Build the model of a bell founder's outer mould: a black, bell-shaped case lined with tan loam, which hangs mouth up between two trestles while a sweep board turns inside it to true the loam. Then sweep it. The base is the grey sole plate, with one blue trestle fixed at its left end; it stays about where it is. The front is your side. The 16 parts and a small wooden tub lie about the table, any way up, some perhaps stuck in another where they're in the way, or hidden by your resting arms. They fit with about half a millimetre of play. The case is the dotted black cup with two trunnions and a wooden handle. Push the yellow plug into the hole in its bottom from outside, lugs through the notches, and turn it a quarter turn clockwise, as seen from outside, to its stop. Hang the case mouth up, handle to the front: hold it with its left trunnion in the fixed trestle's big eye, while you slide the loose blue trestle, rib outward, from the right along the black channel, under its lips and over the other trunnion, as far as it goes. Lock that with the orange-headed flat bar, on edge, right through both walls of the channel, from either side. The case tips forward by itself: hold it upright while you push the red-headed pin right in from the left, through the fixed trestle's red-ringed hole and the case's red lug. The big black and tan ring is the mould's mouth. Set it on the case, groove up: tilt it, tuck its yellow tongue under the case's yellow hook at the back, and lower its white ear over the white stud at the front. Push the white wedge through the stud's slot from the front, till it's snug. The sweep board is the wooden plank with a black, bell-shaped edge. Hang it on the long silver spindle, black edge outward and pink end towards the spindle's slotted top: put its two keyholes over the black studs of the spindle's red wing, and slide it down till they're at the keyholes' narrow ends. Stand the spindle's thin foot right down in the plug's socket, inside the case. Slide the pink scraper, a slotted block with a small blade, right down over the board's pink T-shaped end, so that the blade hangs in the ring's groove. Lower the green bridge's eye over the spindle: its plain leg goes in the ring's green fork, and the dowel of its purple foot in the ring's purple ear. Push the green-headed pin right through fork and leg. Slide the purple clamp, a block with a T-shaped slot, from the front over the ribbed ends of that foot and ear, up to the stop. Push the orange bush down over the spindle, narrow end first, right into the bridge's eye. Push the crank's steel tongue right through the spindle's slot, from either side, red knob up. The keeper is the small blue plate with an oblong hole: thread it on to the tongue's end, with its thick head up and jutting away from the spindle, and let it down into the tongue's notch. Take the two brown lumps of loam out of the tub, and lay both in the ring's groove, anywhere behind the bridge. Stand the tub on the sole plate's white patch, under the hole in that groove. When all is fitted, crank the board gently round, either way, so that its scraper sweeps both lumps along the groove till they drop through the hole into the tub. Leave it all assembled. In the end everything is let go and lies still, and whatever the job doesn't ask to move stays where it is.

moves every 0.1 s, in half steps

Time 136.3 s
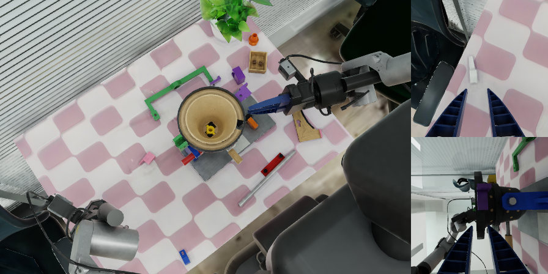C576 R525742329403502476502600501024e629686338 L414772264456587523545500589032e457677193

L485510492503488500500e508522500
L496504496
hold
L497498500
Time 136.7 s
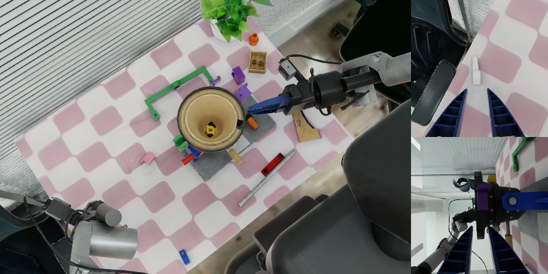C576 R525742329403502476502600501024e629686338 L413774263456587522542499591032e458680193

L496496502
L497498500
hold
L497498500
L496498502
L496498502
L499498501
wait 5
L488514505499500501500
L476530508499502504500
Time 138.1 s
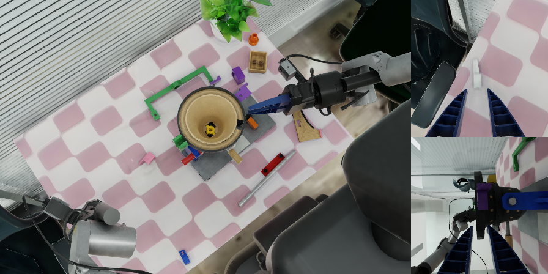C576 R525742329403502476502600501024e629686338 L411775264455586522543499591032e459681194

L479536508
L485532505
L486524506
L490520505
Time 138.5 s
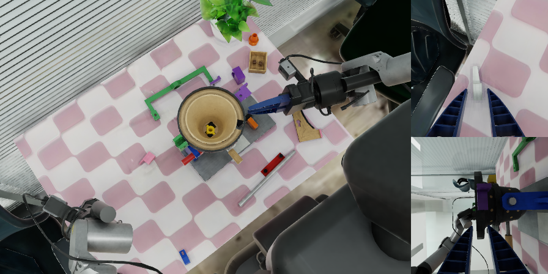C576 R525742329403502476502600501024e629686338 L408781265454586522543500590032e459685198

L494514503
L497512500
L500506500500500500468
L500504500500500500468
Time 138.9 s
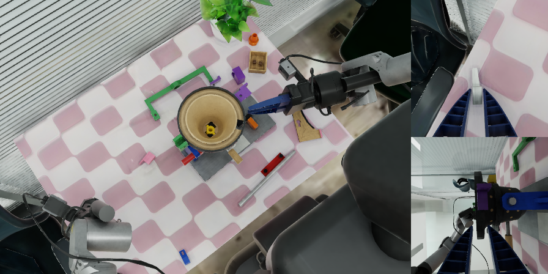C576 R525742329403502476502600501024e629686338 L407782265454586522543500590017e460687199

L500502500500500500482
L501502499500500500487
L501502499500500500487
L503502500500500497487
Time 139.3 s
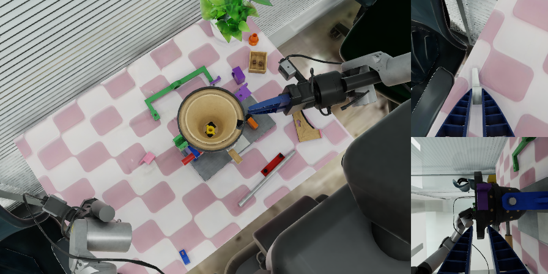C576 R525742329403502476502600501024e629686338 L407782265454586522543500590014e460687199

hold
hold
hold
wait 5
L500496497
